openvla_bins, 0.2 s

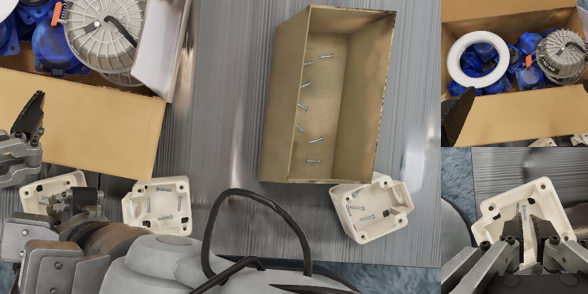R -188 65 685, -47 -19 86, 16 -98 -13, 12. L -186 -54 464, 12 -60 79, 97 25 4, 100. Camera 724, 4 5 -100

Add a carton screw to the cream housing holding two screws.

140 133 107 128 128 128 30 128 128 128 128 128 128 255
